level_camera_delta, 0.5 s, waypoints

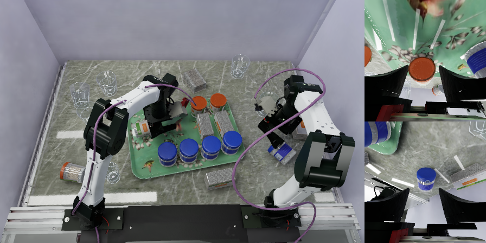R 377 852 446, -9 100 3, 70 4 72, 86. L -108 924 527, 0 100 -1, 31 -1 -95, 86. Camera 962, 2 86 51, 100 -2 0

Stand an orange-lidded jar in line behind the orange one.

R503502504485507479501 L501501500500500499460
